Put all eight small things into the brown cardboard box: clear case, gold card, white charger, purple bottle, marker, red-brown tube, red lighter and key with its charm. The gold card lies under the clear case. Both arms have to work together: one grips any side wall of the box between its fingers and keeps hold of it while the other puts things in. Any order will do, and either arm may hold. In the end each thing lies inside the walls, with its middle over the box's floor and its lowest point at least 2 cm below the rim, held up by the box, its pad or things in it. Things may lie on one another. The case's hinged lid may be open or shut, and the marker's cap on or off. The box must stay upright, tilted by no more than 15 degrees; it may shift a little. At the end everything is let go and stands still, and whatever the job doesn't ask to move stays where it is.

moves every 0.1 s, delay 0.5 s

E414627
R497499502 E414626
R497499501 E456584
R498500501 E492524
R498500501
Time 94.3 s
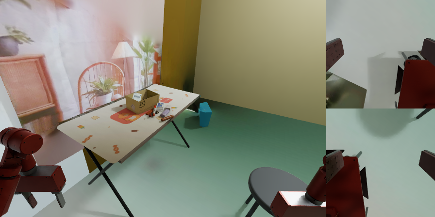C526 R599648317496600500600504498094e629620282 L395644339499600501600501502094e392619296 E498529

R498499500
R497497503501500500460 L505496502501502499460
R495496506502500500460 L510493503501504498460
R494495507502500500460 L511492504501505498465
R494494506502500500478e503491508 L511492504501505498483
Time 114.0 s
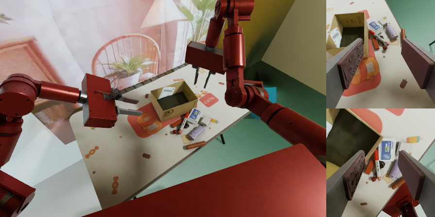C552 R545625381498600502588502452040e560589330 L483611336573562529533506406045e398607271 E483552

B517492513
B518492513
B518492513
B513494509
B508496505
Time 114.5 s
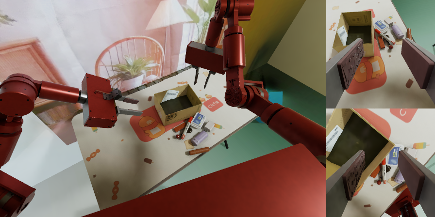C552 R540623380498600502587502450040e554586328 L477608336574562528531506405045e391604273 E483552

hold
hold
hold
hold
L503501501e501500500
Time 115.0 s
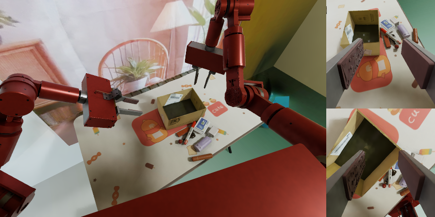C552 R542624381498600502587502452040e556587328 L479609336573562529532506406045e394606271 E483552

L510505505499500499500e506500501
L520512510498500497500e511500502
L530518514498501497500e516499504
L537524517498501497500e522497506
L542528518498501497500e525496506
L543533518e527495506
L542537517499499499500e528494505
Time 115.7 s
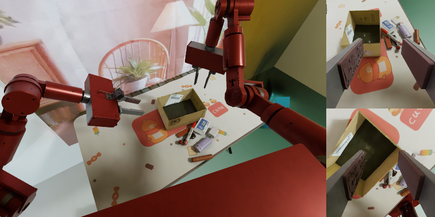C552 R541621380498600501588502452040e556585329 L482609337574561529534505406045e396603270 E483552

L539539515e528494504
L534539513501499501500e528493504
L529537510502499503500e526492503
L523533508502499503500e523492502
L517527507502499503500e519493501
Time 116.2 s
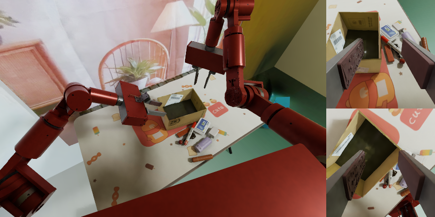C552 R541621380498600501588502452040e556585329 L502624346577559527533500406045e408602272 E483551

L510519505502499503500e516497499
L505510504e516506493
L502504501e516513489
Le515520485
Le515521484
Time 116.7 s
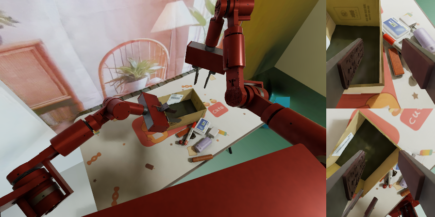C552 R541621380498600501588502452040e556585329 L517644352574561529535503406045e420598275 E483551

Le515520485
Le515520485
L500500500501500500495
L500501500501500500495
L500502500
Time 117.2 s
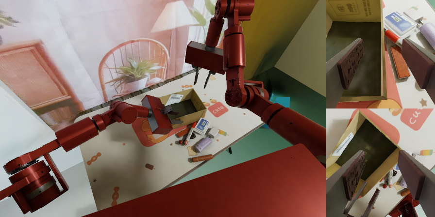C552 R541621380498600502588502452040e556585329 L519648353572562531535506406045e420592278 E483551

L500502500500500500485
L500502500500500500485
L500502500500500500493
hold
L500501500
L501502500
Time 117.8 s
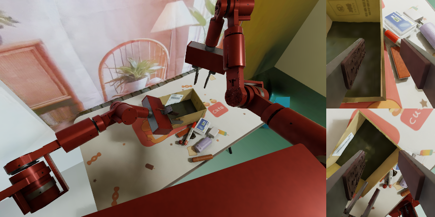C552 R541621380498600502588502452040e556585329 L519649353572562531535506407037e420593278 E483551

L501502500
L500502500
Le500504498
L500500500501500500473
L500500500501500500473
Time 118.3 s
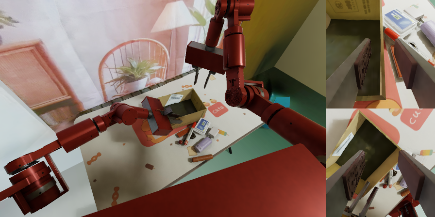C552 R541621380498600502588502452040e556585329 L519650353572562531535505407027e420592278 E483551

L501499499500500500488
hold
hold
hold
hold
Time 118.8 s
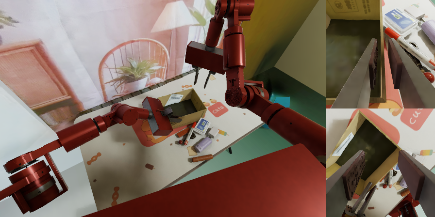C552 R541621380498600502588502452040e556585329 L520651353573561531535506407008e420592278 E483551

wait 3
R499503498e499503498
R496511492e496512491
R492520483501499501500e493524482
R488527475502498503500e490534473
R487532467502498503500e489539465
R487533460502498504500e489540458
R488531455502498505500e490538453
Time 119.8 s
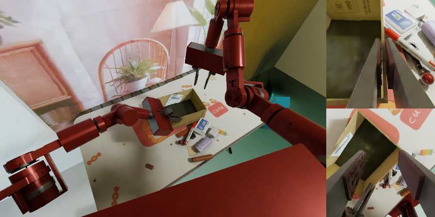C552 R541623380498600501588502452040e556587327 L520651353572561532536506407004e420592278 E483551

R490528453502499505500e491534451
R493522454501500505500e493528453
R495516459500500504500e494520458
R497511468500500503500e496513467
R498506480500500502500e498508479
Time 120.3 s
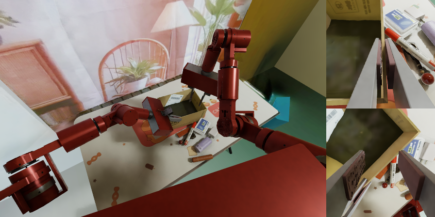C552 R535637364493600506589509455040e551604311 L520651353572561532535506407004e420592278 E483551

R499502492e499503491
hold
hold
hold
hold
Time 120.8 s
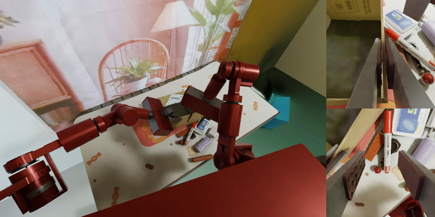C552 R532647344486599507588516455040e548616291 L520651353572561532535506407004e420592278 E483552

R500503500
R500506500499500501500
R499510499
R499512499498500501500e518510503
R499511499e522511507
R501512500498500501500
R499513499
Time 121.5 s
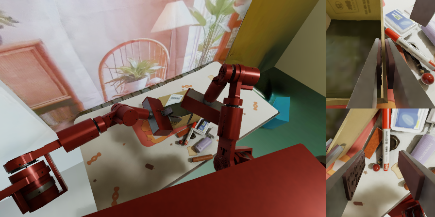C552 R532647343485599507588517455040e549617289 L520651353572561532535506407004e420592278 E483552

R499512499498500501500
R499513499497500501500e516507504
R499513499497500501500e519508505
R501512499
R499512499498500501500
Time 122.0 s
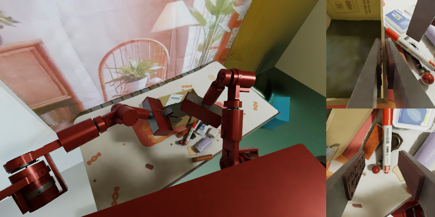C552 R531653343483598505587517455040e554620290 L520651353572561532535506407004e420592278 E483552

R499514499
R500512499498500501500e513505501
R500512499e515506501
R501514501
R500513500
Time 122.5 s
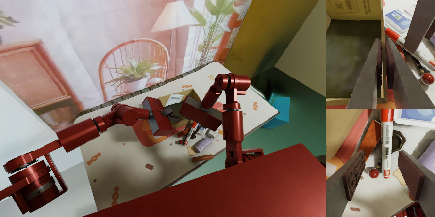C552 R530660342481598500587517454040e559623290 L520651353572561532535506407004e420592278 E483551

R500506500500500501467
R500501500500500501467
R500500500500500500482
R500500500500500500493
R500499500500500500493
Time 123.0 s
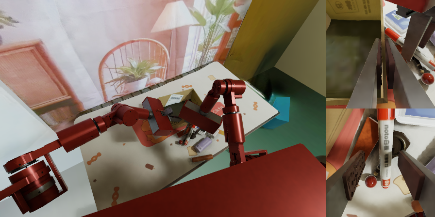C552 R530667342480598498587517454040e563625289 L520651353572561532536506407004e420592278 E483551

R500499500500500500493
R500490500
R500481500500502500490
R500463500499503499490e499491521
R501450500499504499490e497485530
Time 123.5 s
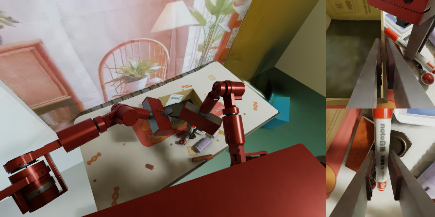C552 R530668342479598498587518454014e563625289 L520651353572561532536506407004e420592278 E483551

R500444506499506499490
R499444509498508499490
R499467506499505499490e489482519 Le500500500
R499490502e492494502 Le500500500
Re493498495 Le500500500
Re492498495 Le500500500
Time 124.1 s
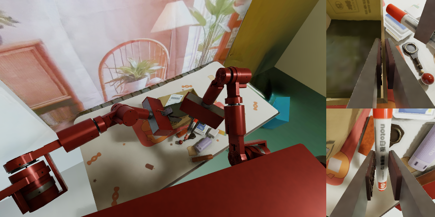C552 R530652342480598497585515449014e562621296 L520651353572561532536506407004e420592278 E483552

R499483513499508499490
R499483513499508499490e490484513 Le500500500
R500493506e490491502 Le500500500
Re490496495 Le500500500
R498483513498507499490
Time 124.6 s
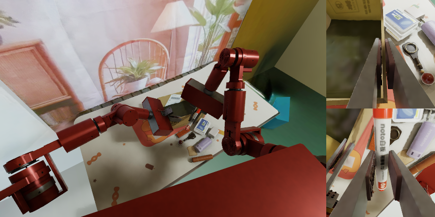C552 R530640344482598497581514444014e556614304 L520651353572561532535506407004e420592278 E483552

R497473528496515497490
R497472536497518497490
R497475536497518497490
R497476535497517497490e501463528
R499485520498509498490e503479517
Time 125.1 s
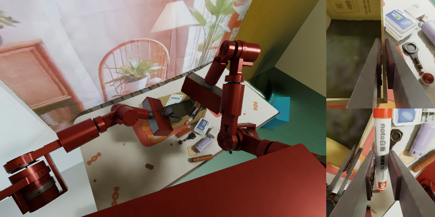C552 R530635348483598497576512436014e552608307 L520651353572561531535506407004e420592278 E483552

R501495506
hold
hold
hold
R499509501500501499490e498504496
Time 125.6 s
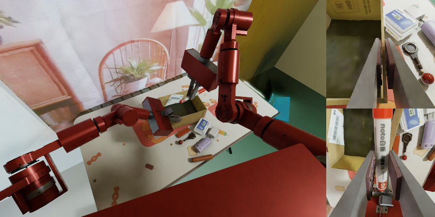C552 R528623365486599496553504416014e549592320 L520651353572561531535506407004e420592278 E483552

R495533503499505499490e497513488
R491561503498509498490e496524478
R489580498498510498490e496530471
R489584491498510498490e496530468
R491573486498508498490e497524472
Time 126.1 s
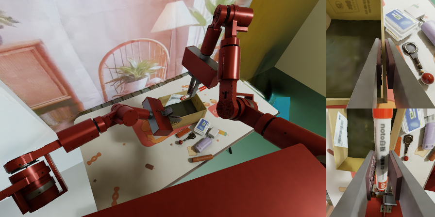C552 R529623367487599496552504415014e550592320 L520651353572561531535506407004e420592278 E483551

R494547488498505499490e498514481
R498519494e499505492
R500503498
hold
hold
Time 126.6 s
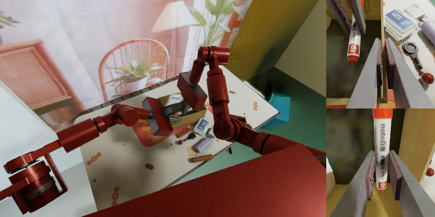C552 R524657366490599496538500407014e548603310 L520651353572561531535506407004e420592278 E483551

hold
hold
R499500501500499499514
R499500501500499499510
R499493501
